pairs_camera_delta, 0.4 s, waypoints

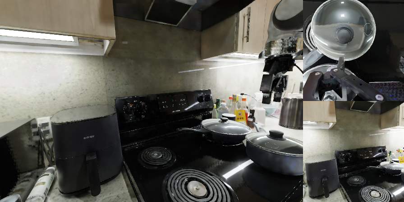R 452 8 463, 0 99 17, -89 7 -46, 88. Camera 365, -5 -99 -15

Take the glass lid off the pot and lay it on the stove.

position x=+44 y=+21 z=+22 rotation rx=-1.0 ry=-1.0 rz=-3.5
